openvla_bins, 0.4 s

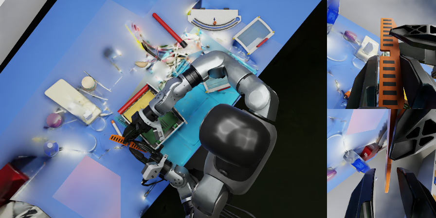R -120 90 1059, -70 66 28, 15 52 -84, 23. L -92 116 1073, -83 -56 5, 51 -78 -36, 23. Camera 1206, 0 -18 -98

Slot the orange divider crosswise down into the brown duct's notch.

128 128 128 128 127 128 0 128 128 128 128 128 128 0
